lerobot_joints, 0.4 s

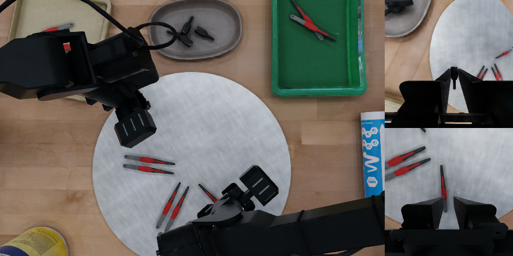R joints 20 126 99 -64 1 -112, -135 -65 40, 1 -1 -100, 66 -75 1, 16. L joints 17 100 62 -31 15 -15, 55 87 52, -18 -39 -90, -85 -40 34, 15. Camera -2 -15 704, 2 1 -100, -1 -100 -1
{"right_j1.pos": 19.7, "right_j2.pos": 126.2, "right_j3.pos": 99.4, "right_j4.pos": -64.0, "right_j5.pos": 0.9, "right_j6.pos": -111.9, "right_grip.pos": 21, "left_j1.pos": 16.8, "left_j2.pos": 100.4, "left_j3.pos": 61.7, "left_j4.pos": -30.9, "left_j5.pos": 15.3, "left_j6.pos": -15.3, "left_grip.pos": 18}

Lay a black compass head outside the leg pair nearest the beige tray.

{"right_j1.pos": 5.6, "right_j2.pos": 112.0, "right_j3.pos": 82.2, "right_j4.pos": -60.9, "right_j5.pos": 0.2, "right_j6.pos": -84.1, "right_grip.pos": 20, "left_j1.pos": 5.3, "left_j2.pos": 87.4, "left_j3.pos": 39.5, "left_j4.pos": -16.2, "left_j5.pos": 19.4, "left_j6.pos": 2.4, "left_grip.pos": 0}
